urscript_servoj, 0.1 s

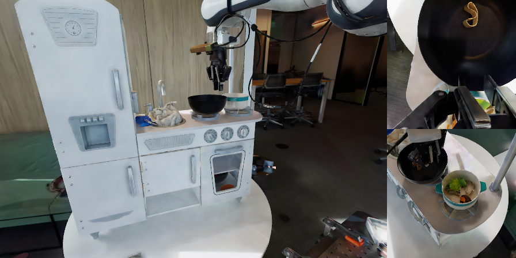R joints -2 23 8 -69 -5 91 90, 674 39 362, 0 -4 -100, 100 8 0, 30. Camera -5 536 453, 83 -45 -31, -48 -87 -3
servoj([-0.0277, 0.3962, 0.1360, -1.1971, -0.0880, 1.5943, 1.5769])
rq_move(170)

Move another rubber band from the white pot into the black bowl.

servoj([-0.0606, 0.4034, 0.1195, -1.1815, -0.0962, 1.5806, 1.5102])
